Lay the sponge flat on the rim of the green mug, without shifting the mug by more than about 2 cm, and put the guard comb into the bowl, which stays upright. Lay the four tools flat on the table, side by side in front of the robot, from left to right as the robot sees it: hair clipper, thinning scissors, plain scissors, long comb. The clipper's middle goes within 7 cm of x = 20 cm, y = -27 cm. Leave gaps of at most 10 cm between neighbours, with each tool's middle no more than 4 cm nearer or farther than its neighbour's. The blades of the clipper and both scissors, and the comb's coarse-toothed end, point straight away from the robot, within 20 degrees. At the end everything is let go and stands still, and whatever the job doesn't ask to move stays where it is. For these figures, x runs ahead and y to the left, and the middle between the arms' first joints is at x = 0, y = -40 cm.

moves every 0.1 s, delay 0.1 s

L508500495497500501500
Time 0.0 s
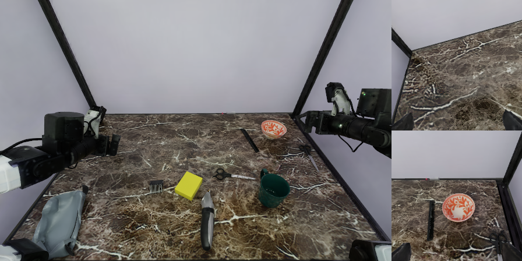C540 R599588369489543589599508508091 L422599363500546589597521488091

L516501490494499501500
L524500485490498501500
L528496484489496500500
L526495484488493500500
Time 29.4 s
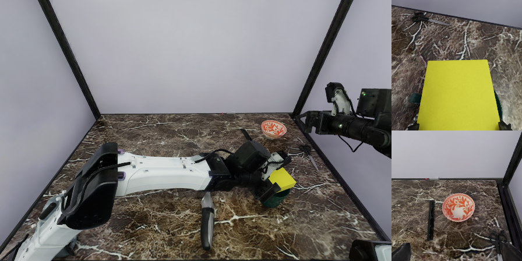C540 R599588369489544589599508508091 L560620328577558526532499405059

L500499501501500500527
L500499501500500500519
hold
hold
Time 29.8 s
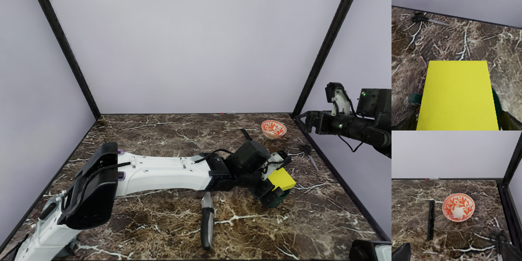C540 R599588369489544589599508508091 L560620328577558526532500405085

hold
L500489501
L500480501
L499467501500501501500
L498459500
L491460503499505505500
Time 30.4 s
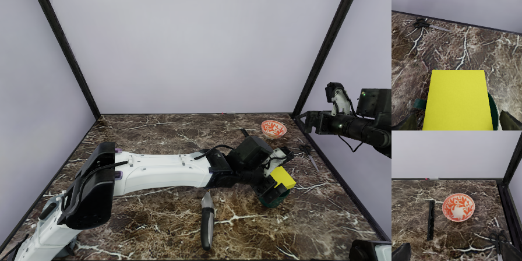C540 R599588369489544589599508508091 L562615328578556526531500405085

L484464506498507508500
L471477514497510511491
L460491522497511513491
L453505528496511515493
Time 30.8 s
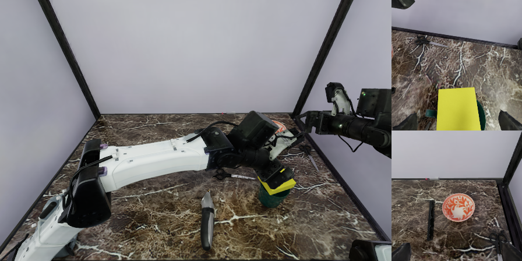C540 R599588369489544589599508508091 L561600329580556521525501403080

L450507527497512515482
L452499522498513511483
L455495518499515509489
L464491509499513506500
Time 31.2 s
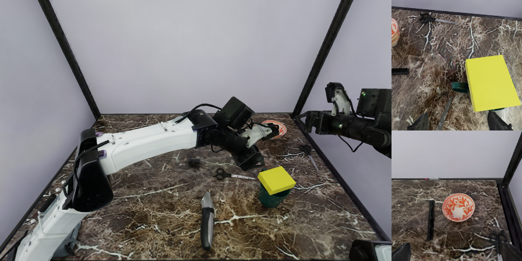C540 R599588369489544589599508508091 L548606341572568513517501401060

L465494509499513506483
L465497510500513505483
L463501513500514506489
L469501510500511505500
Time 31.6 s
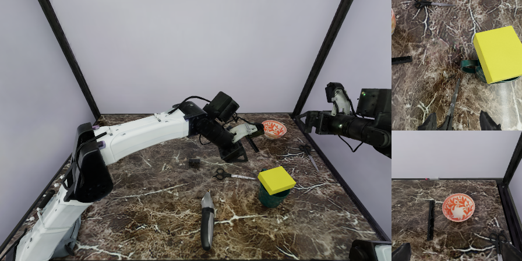C540 R599588369489544589599508508091 L539610347569573505506501400044

L471511509500511506500
L477520504499512506500
L479528502499513507500
L482529499498511507500
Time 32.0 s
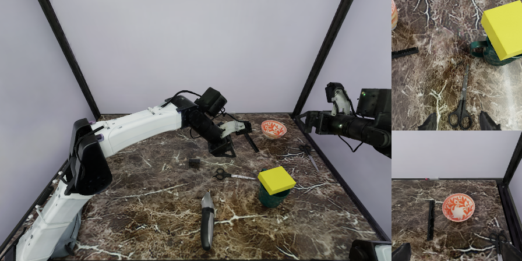C540 R599588369489544589599508508091 L532612352566575502497505400043

L485531498497509507500
L486526498497507506500
L488523497497507505500
L489522496496506505500
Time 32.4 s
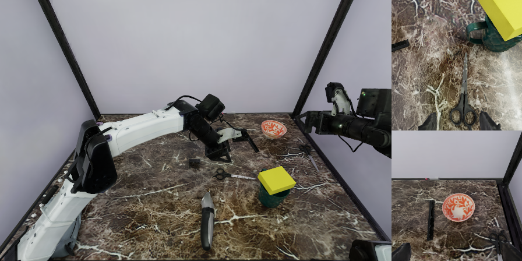C540 R599588369489544589599508508091 L530619353563578498489506401043

L489519495496505505500
L489517496496504505500
L490513496496503504500
L491512496496503504500
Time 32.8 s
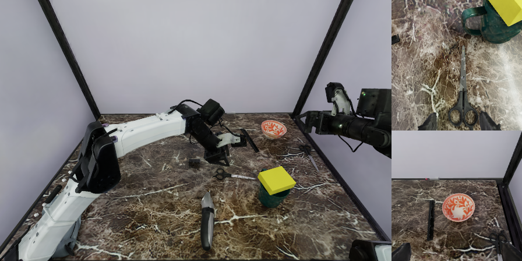C540 R599588369489544589599508508091 L529624353560580495484506401043

L491512497496503504500
L491511497496502504500
L492507497496502503500
L492503497496501502500
